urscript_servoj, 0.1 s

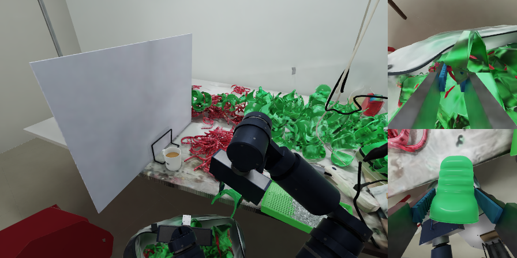R joints 162 -113 46 67 37 -119 -77, 524 -116 55, 17 6 -98, -64 -75 -16, 60. L joints -103 -119 160 -72 28 93 -64, 515 27 -121, 54 0 -84, -7 -100 -5, 15. Torso joints 352. Base. Camera 140 2 557, 85 -1 -53, -2 -100 -1
servoj([2.8275, -1.9689, 0.8039, 1.1662, 0.6420, -2.0791, -1.3402]) # right
rq_move(88) # right
servoj([-1.7980, -2.0791, 2.7927, -1.2620, 0.4889, 1.6256, -1.1112]) # left
rq_move(212) # left
set_torso([0.352])
set_base([0.000, 0.000, 0.0000])

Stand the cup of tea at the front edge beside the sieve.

rq_move(199) # right
servoj([-1.8048, -2.0867, 2.7923, -1.2807, 0.4869, 1.6510, -1.0975]) # left
set_base([0.000, 0.000, -0.0001])
